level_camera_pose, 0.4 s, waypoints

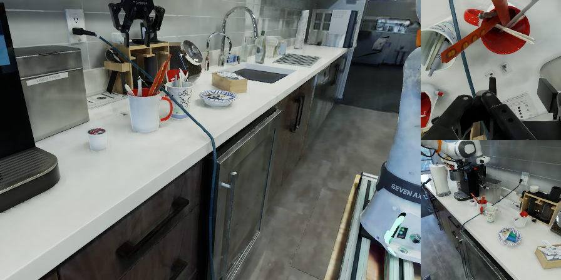R -194 87 813, -11 98 18, -84 1 -55, 53. Camera 331, 2 41 91, 100 -5 0
R452522453489598518416501445053

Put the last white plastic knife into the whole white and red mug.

R455522452491598520416504446053
